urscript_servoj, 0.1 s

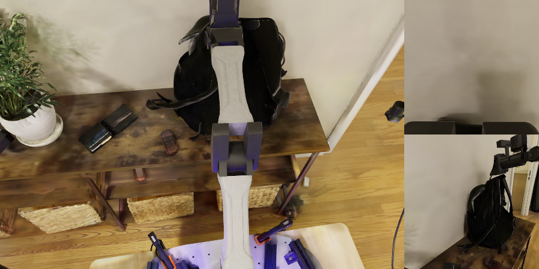R joints -6 144 152 -20 8 -1, 688 -99 433, 95 -25 -20, -24 -97 5, 2. Camera -70 93 999, 54 -9 -84, -16 -99 1
servoj([-0.1070, 2.5085, 2.6508, -0.3441, 0.1445, -0.0255])
rq_move(249)

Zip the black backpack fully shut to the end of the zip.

servoj([-0.1658, 2.4873, 2.6109, -0.3322, 0.0615, 0.0539])
rq_move(255)
